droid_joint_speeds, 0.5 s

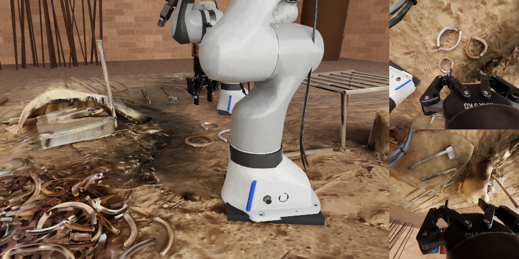R joints -3 -64 -6 -160 -2 127 -7, 354 -431 406, 50 1 -86, -2 100 0, 88. L joints -68 -1 -5 -146 0 145 -26, 130 -52 129, 0 -1 -100, 72 70 0, 66. Camera 98 936 383, 6 -94 -35, -100 -6 0

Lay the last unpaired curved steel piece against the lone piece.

[0.00, 0.00, 0.00, 0.00, 0.00, 0.00, 0.00, 0.00, 0.00, 0.01, 0.01, 0.04, 0.00, -0.04, -0.04, 0.20]
